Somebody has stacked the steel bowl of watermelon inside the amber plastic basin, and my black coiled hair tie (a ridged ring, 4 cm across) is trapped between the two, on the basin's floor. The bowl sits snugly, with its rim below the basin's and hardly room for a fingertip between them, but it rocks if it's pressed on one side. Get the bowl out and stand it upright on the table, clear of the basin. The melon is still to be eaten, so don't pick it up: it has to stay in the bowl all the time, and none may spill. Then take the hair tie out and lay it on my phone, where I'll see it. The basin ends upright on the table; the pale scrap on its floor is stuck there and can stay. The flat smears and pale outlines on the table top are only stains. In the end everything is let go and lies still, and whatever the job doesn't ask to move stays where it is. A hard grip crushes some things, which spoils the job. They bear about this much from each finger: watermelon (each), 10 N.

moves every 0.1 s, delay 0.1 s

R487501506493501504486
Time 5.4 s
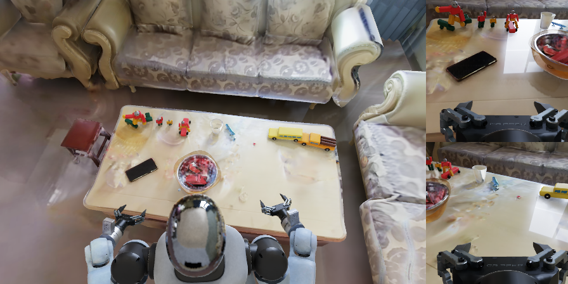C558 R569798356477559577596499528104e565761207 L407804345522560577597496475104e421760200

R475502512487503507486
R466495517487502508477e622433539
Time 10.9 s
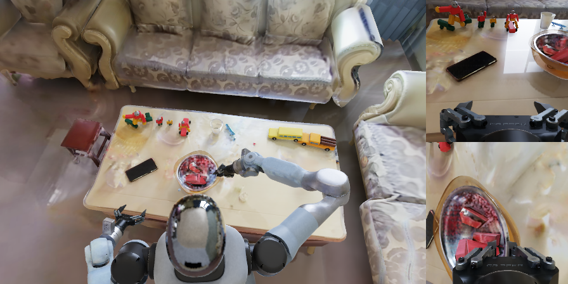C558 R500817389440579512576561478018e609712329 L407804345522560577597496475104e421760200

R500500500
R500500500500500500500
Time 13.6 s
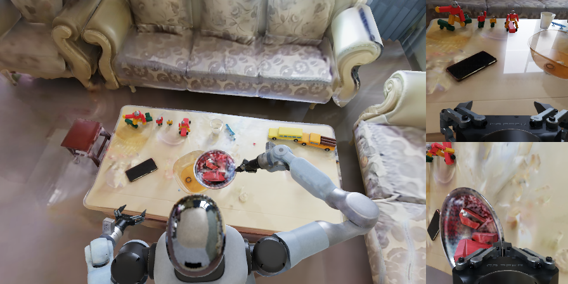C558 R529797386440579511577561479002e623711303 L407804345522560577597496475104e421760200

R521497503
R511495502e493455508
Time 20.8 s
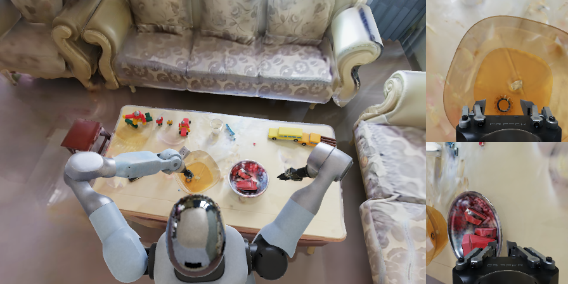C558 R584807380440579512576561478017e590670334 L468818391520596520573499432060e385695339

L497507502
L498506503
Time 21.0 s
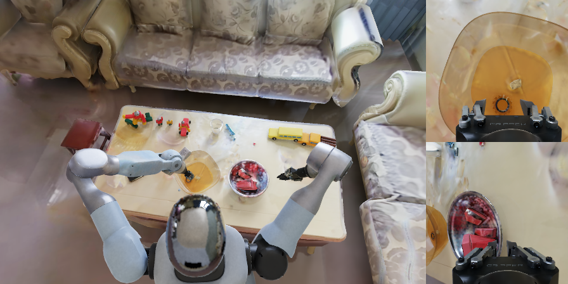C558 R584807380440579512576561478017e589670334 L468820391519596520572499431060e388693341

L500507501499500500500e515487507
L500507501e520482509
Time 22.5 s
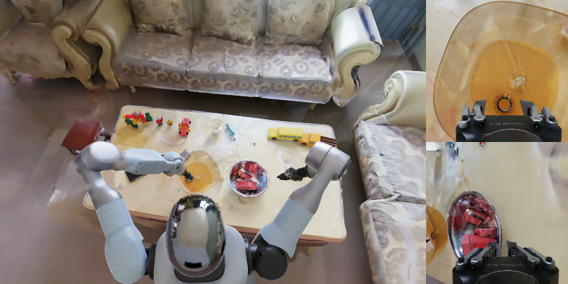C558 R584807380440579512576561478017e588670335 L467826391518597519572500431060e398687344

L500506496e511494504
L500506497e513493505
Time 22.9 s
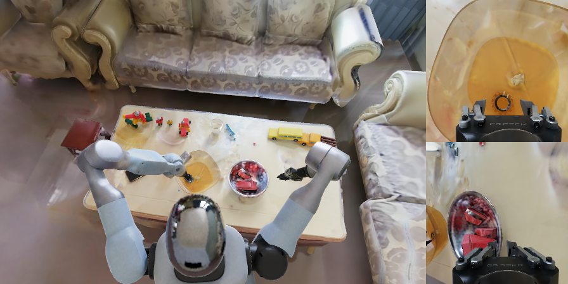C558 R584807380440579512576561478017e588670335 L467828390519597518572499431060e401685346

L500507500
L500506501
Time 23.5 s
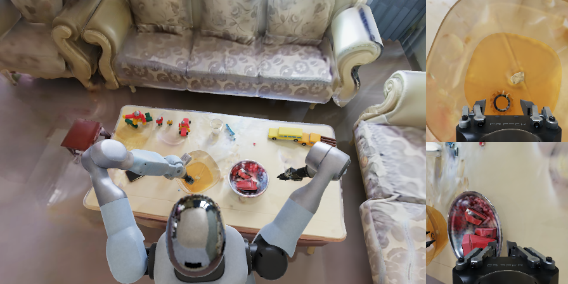C558 R584807380440579512576561478017e588670335 L467832389519597518572499431060e404686347

L500507500
L500505500
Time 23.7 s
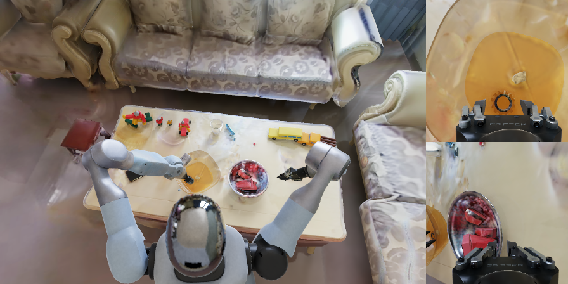C558 R584807380440579512576561478017e588670335 L467833389519597518572499431060e404687347

L500501501500500500471
L500500500500500500471
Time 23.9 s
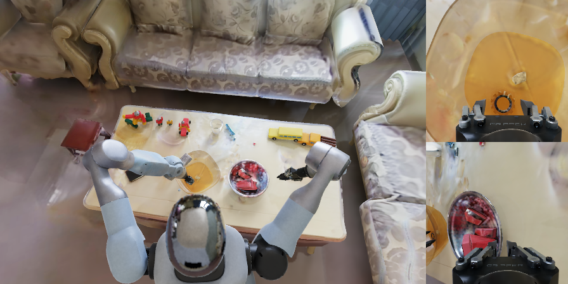C558 R584807380440579512576561478017e588670335 L467833390519596518572499431056e404687348

L500500500500500500479
L500500500500500500491
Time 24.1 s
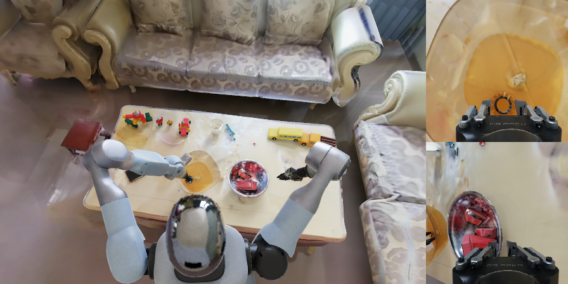C558 R584807380440579512576561478017e588670335 L468833390519596518572499431041e404687348

L500500500500500500491
L500500500500500500491
L491478502
L483455505
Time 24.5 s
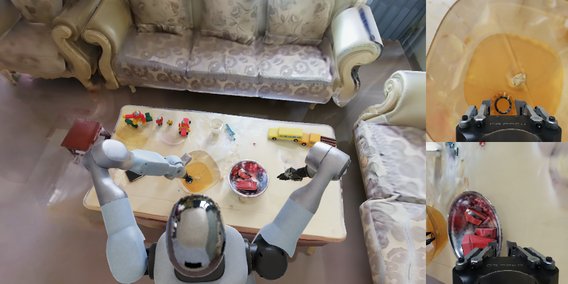C558 R584807380440579512576561478017e588670335 L467832389519597518572499430041e403686347

L477443511
L476445509
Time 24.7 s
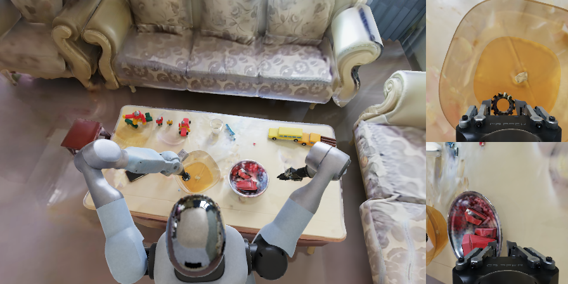C558 R584807380440579512576561478017e588670335 L463822391519597518572498430041e400680343

L470463507
L467480508
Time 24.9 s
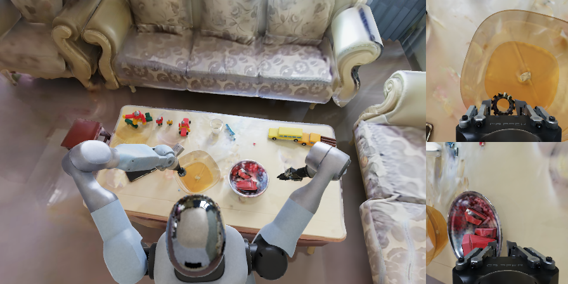C558 R584807380440579512576561478017e588670335 L458812393519596518572499430041e395673337

L464489505e493484485
L477492506e505483492
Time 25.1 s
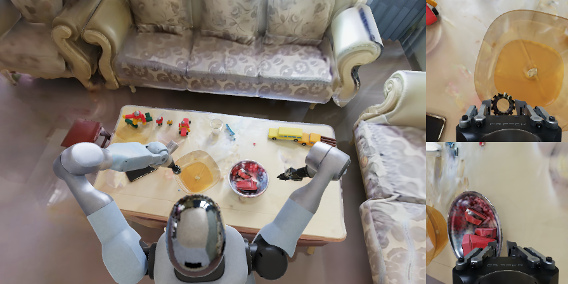C558 R584807380440579512576561478017e588670335 L452809393520596518571498430041e392671334

L474495508
L469499506
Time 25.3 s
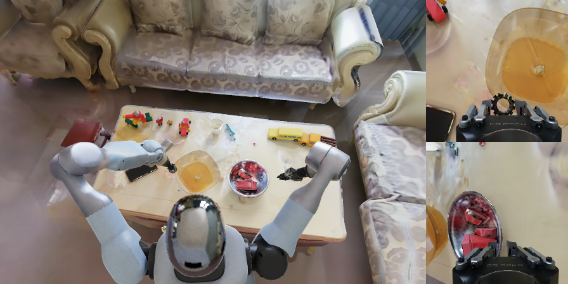C558 R584807380440579512576561478017e588670335 L447808395519596518572498430041e392668332

L461499508
L474499506e501493496
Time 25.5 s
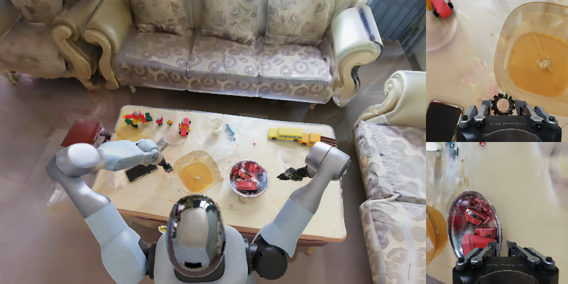C558 R584807380440579512576561478017e588670335 L440808396519597518571499430041e391667330

L474498507e503492497
L468498507
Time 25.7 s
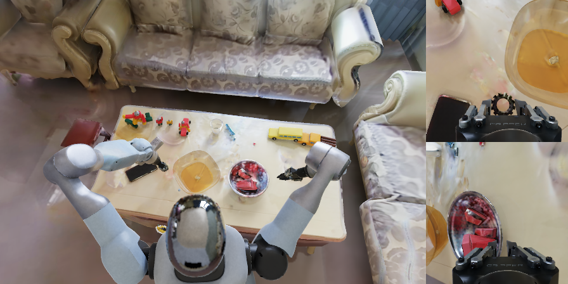C558 R584807380440579512576561478017e588670335 L435808397520596518572498430041e390667329

L461499509
L473499506
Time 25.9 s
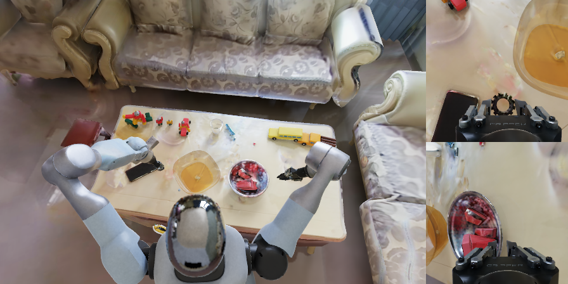C558 R584807380440579512576561478017e588670335 L429808398519597518571498430041e389666328

L474501506
L470503507e496503498
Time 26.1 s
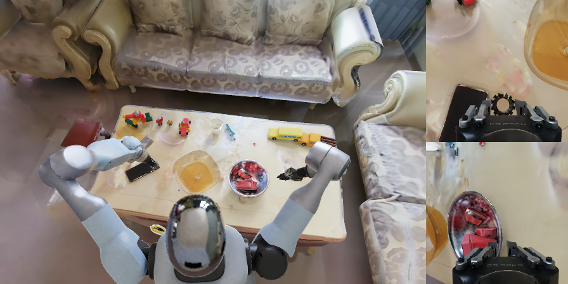C558 R584807380440579512576561478017e588670335 L423808399519597518572499430041e387667327

L461506508e494505499
L473504505
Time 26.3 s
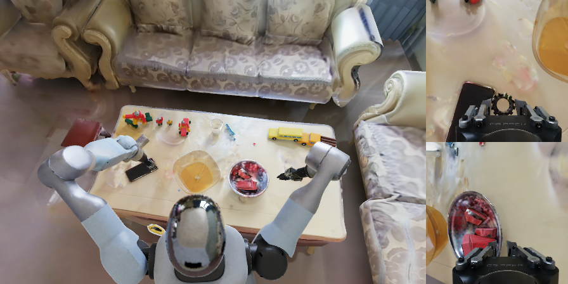C558 R584807380440579512576561478017e588670335 L417809401520596518571499430041e387667327

L476511504
L476518505
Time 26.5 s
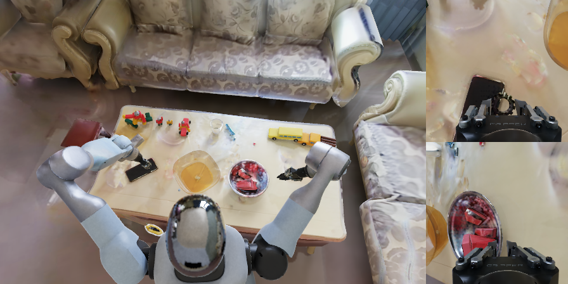C558 R584807380440579512576561478017e588670335 L412810402519596518572499430041e386669327

L474520503
L479522503
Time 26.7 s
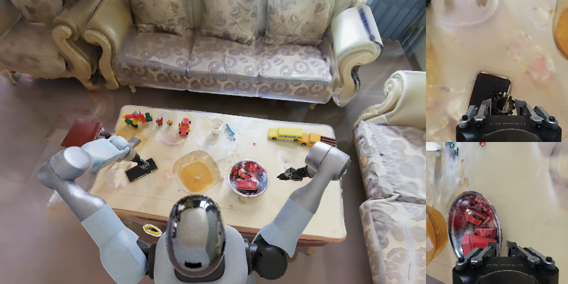C558 R584807380440579512576561478017e588670335 L407814403519596518572499430041e385671328

L484524503
L486524501
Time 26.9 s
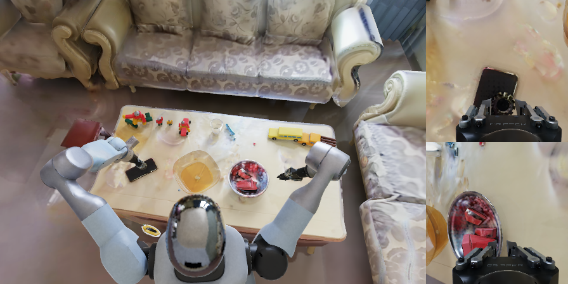C558 R584807380440579512576561478017e588670335 L404818404519596518572499430041e384675330

L492514501
L494511502e493512500
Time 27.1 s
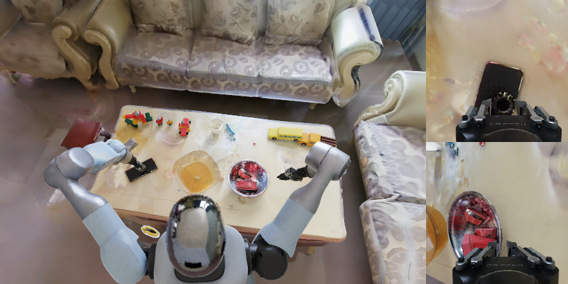C558 R584807380440579512576561478017e588670335 L401822404519597518572499430041e383678331

L495511502e493513500
L495513501
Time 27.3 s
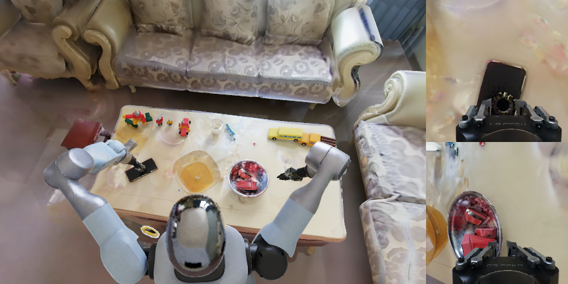C558 R584807380440579512576561478017e588670335 L400824404519596518572499430041e383680332

L496510502
L497507502
